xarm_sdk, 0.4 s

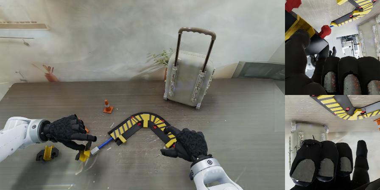R 350 -91 143, 26 76 -59, -97 23 -12, 53, tips -10 -128 204, -6 -190 198, 3 -134 103, 12 -132 88, 23 -131 82. L 353 195 142, -27 -52 -81, 47 -80 37, 27, tips -33 142 187, -30 173 181, -32 128 99, -19 132 92, -5 139 85. Camera 79 -11 700, 67 2 -74, 0 -100 -2
right.set_servo_cartesian([349.7, -91.1, 143.2, -168.9, 52.7, -94.7])
right.set_gripper_position(507)
right.move_thumb(-10.4, -127.8, 204.1)
right.move_index(-5.5, -190.2, 197.8)
right.move_middle(2.6, -133.7, 102.7)
right.move_ring(11.6, -132.5, 88.3)
right.move_little(22.6, -130.6, 82.4)
left.set_servo_cartesian([353.0, 194.6, 142.4, 155.6, 27.6, 18.3])
left.set_gripper_position(252)
left.move_thumb(-32.6, 142.1, 186.9)
left.move_index(-29.6, 172.7, 180.9)
left.move_middle(-32.0, 128.3, 98.9)
left.move_ring(-19.4, 132.3, 91.8)
left.move_little(-4.9, 138.7, 85.3)

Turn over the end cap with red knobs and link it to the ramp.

right.set_servo_cartesian([345.4, -86.9, 159.4, -158.8, 61.3, -81.2])
right.set_gripper_position(450)
right.move_thumb(-6.7, -130.9, 203.4)
right.move_index(-2.5, -186.8, 196.7)
left.set_servo_cartesian([356.3, 154.4, 160.1, 146.6, 35.4, 16.6])
left.set_gripper_position(3)
left.move_thumb(-32.8, 142.3, 186.8)
